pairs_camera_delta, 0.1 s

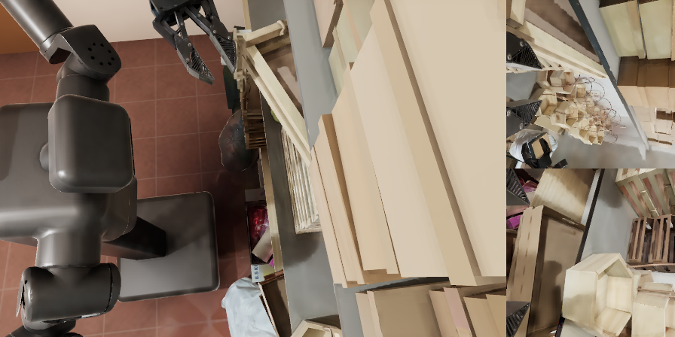R -33 485 777, 72 -18 67, 47 83 -28, 103. L -55 -162 518, 53 84 6, -82 53 -19, 37. Camera 950, 0 -33 -94

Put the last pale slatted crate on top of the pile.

L: position x=+3 y=+9 z=+6 rotation rx=-2.3 ry=+1.6 rz=-1.7 grip=+1
